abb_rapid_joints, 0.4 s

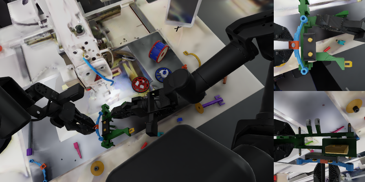R joints 73 -128 -37 -138 -1 17 -11, 332 25 113, 32 80 -51, 45 35 82, 16. L joints 60 131 54 -116 58 31 -65, 307 125 157, -45 -35 -82, -89 28 37, 19. Camera 137 14 757, 35 -19 -92, -47 -88 0
T_ROB_R: MoveAbsJ [73.1,-127.9,-36.7,-138.1,-1.4,17.2,-11.4], vmax, fine, tool0;
T_ROB_R: g_MoveTo 16.2;
T_ROB_L: MoveAbsJ [60.4,131.1,54.1,-116.2,57.6,31.2,-64.9], vmax, fine, tool0;
T_ROB_L: g_MoveTo 18.9;

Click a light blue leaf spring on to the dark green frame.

T_ROB_R: MoveAbsJ [73.1,-127.8,-36.7,-138.0,-1.4,17.0,-11.4], vmax, fine, tool0;
T_ROB_R: g_MoveTo 0.0;
T_ROB_L: MoveAbsJ [61.6,131.4,54.1,-117.0,57.5,31.4,-63.2], vmax, fine, tool0;
T_ROB_L: g_MoveTo 0.0;
